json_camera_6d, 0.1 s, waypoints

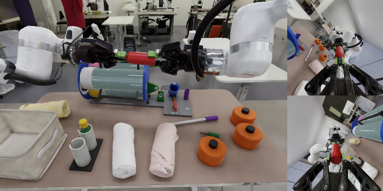R 27 -125 550, -98 -9 16, 10 49 87, 43. L -74 -138 568, 98 12 -15, -8 -47 -88, 17. Camera 568, -2 -82 -57
{"right": {"position": [0.027, -0.125, 0.550], "rotation": [0.155, -0.867, 0.474, 0.098, 0.491, 0.866], "gripper": 0.043}, "left": {"position": [-0.074, -0.138, 0.568], "rotation": [0.181, -0.874, 0.452, -0.079, -0.471, -0.879], "gripper": 0.017}}

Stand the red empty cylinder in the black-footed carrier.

{"right": {"position": [0.027, -0.125, 0.550], "rotation": [0.157, -0.869, 0.469, 0.100, 0.487, 0.868], "gripper": 0.065}, "left": {"position": [-0.074, -0.138, 0.567], "rotation": [0.177, -0.875, 0.450, -0.076, -0.468, -0.880], "gripper": 0.000}}
